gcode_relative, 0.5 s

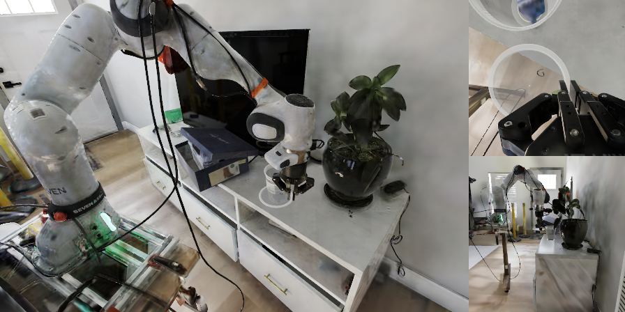R 385 -479 636, 10 3 -99, 17 -99 -1, 11. Camera -203 -629 1168, 73 45 -52, 48 -88 -9

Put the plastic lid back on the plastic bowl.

G91 G1 X68.2 Y11.0 Z21.2 A-0.4 B-0.4 C-1.5 S0.0
